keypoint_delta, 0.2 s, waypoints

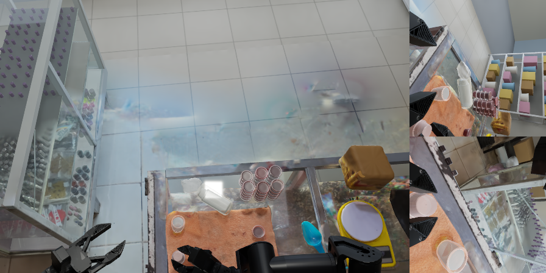R -72 1205 199, -68 64 37, 48 0 88, 35. L -260 1100 248, 67 34 66, 70 0 -72, 68. Camera 1258, 1 88 48, 100 -1 0

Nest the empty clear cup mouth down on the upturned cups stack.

R500500500484500471516500529 L500499500503502497497501503
